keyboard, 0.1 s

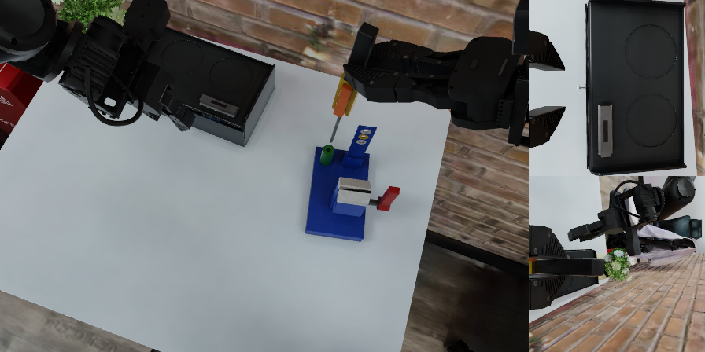R 117 455 330, -78 44 46, 51 0 86, 18. L -163 674 384, 9 98 19, 91 0 -41, 45. Camera 771, 0 93 38, 100 0 0

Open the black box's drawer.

R> f4 x18 L> d2 f6 w3
